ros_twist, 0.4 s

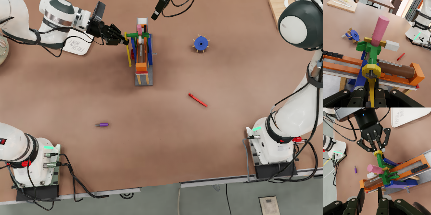R 461 -53 309, -37 59 -72, 75 -26 -60, 27. L 440 88 181, -24 -83 -50, -94 8 33, 12. Camera -210 -24 1088, 33 -2 -94, -9 -100 -1

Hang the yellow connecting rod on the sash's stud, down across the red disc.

right_twist: {linear: {x: 0.000, y: 0.000, z: 0.000}, angular: {x: 0.00, y: 0.00, z: 0.00}}
right_gripper: {position: 0.027}
left_twist: {linear: {x: 0.010, y: -0.001, z: -0.001}, angular: {x: -0.02, y: -0.32, z: 0.00}}
left_gripper: {position: 0.000}
